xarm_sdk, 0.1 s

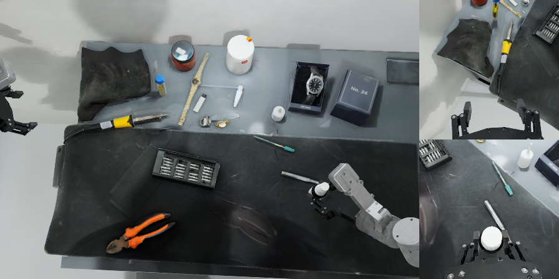R 331 -249 82, 46 53 -71, 75 -66 0, 33. L 460 393 202, 29 -50 -82, -87 -50 0, 70. Camera 142 -10 1208, 26 1 -97, 4 -100 0
right.set_servo_cartesian([331.1, -249.3, 81.8, -179.7, -44.8, 48.5])
right.set_gripper_position(401)
left.set_servo_cartesian([459.8, 393.2, 201.8, -179.8, -35.2, -60.1])
left.set_gripper_position(845)

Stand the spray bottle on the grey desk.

right.set_servo_cartesian([352.9, -220.4, 85.9, -179.9, -45.5, 51.7])
right.set_gripper_position(282)
left.set_servo_cartesian([459.9, 393.1, 201.7, -179.8, -35.2, -60.1])
left.set_gripper_position(850)
